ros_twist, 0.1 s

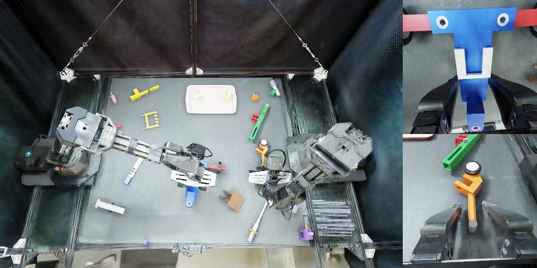R -2 -275 19, 86 -4 -50, -3 -100 1, 30. L -104 8 32, 1 0 -100, -17 -99 0, 44. Camera -319 -5 974, 41 -2 -91, -2 -100 2

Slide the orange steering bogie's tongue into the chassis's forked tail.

right_twist: {linear: {x: -0.003, y: 0.002, z: 0.003}, angular: {x: 0.01, y: 0.01, z: 0.02}}
right_gripper: {position: 0.025}
left_twist: {linear: {x: 0.000, y: 0.000, z: 0.000}, angular: {x: 0.00, y: 0.00, z: 0.00}}
left_gripper: {position: 0.000}
